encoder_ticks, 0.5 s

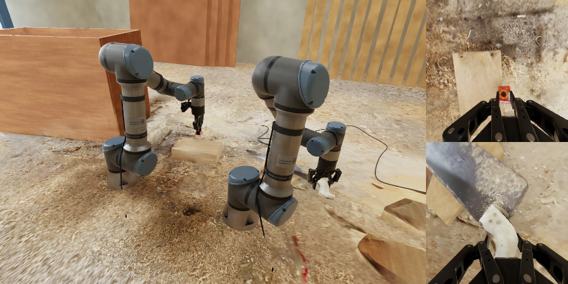R joints -116 -96 -133 -41 90 -49, 304 -596 30, 0 0 -100, 40 -92 0, 63. L joints -98 -96 -117 -57 90 -107, 446 103 115, 0 0 -100, 99 14 0, 28. Camera -758 -504 791, 80 34 -48, 39 -92 0
733,958,533,1581,3070,1488,63,929,959,716,1394,3070,831,28

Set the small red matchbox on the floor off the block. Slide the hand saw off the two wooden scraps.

603,1043,438,1590,3071,1704,24,1030,719,1029,1322,3071,932,28
